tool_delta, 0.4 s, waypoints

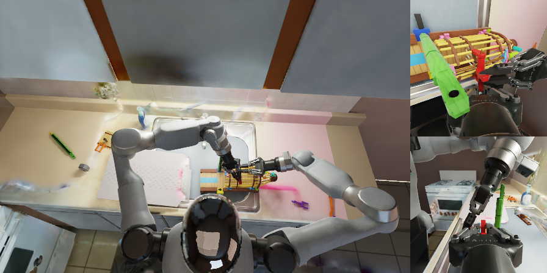R 167 1050 461, -96 30 0, 0 0 100, 14. L 171 1070 416, 45 77 -45, 86 -51 0, 12. Camera 1228, 1 85 52, 100 -1 0

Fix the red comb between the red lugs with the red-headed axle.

R500500500499500500499 L508499496501499500488
